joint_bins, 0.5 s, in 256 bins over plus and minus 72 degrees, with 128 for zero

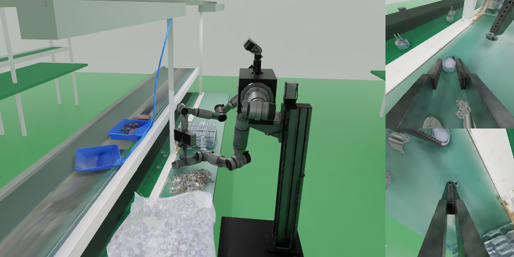R joints 139 -89 -118 -63 22 107 -27, 410 -201 53, -1 -1 -100, 79 -61 0, 1. L joints -93 -111 141 -57 18 20 -8, 442 -122 17, 50 -66 -56, -80 -60 0, 22. Camera 84 1767 973, 13 -93 -34, -99 -14 0

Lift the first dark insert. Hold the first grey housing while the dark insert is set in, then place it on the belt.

142 111 133 161 118 114 152 0 128 128 128 128 128 128 128 40
